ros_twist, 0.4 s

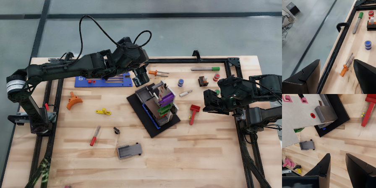R 9 -236 219, 2 58 -82, -3 -82 -58, 19. L 209 6 271, 58 -59 -55, -81 -42 -40, 41. Camera -310 11 1041, 43 1 -90, 0 -100 -1

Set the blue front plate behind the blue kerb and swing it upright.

right_twist: {linear: {x: 0.000, y: 0.000, z: 0.000}, angular: {x: 0.00, y: 0.00, z: 0.00}}
right_gripper: {position: 0.020}
left_twist: {linear: {x: 0.003, y: 0.007, z: -0.018}, angular: {x: 0.07, y: 0.00, z: -0.01}}
left_gripper: {position: 0.042}
